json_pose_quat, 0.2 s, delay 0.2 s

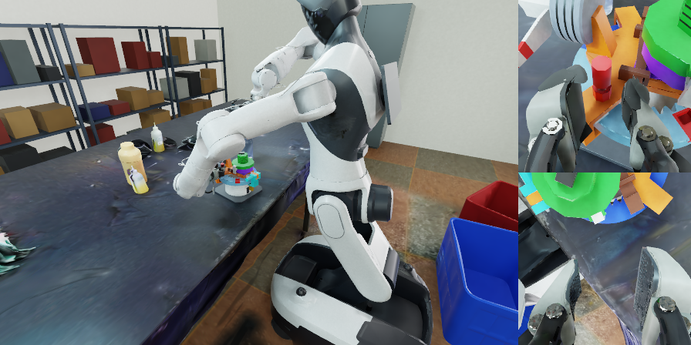R 348 44 277, 13 24 -96, 86 -51 -1, 41. L 417 192 147, 22 -96 -20, -97 -23 1, 25. Camera -279 985 684, 46 -75 -47, -85 -53 0
{"right": {"position": [0.348, 0.044, 0.277], "rotation": [0.071, -0.860, -0.492, -0.117], "gripper": 0.041}, "left": {"position": [0.417, 0.192, 0.147], "rotation": [0.396, 0.606, -0.480, 0.495], "gripper": 0.025}}

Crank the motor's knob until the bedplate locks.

{"right": {"gripper": 0.042}, "left": {"position": [0.407, 0.241, 0.166], "rotation": [0.391, 0.609, -0.484, 0.491]}}
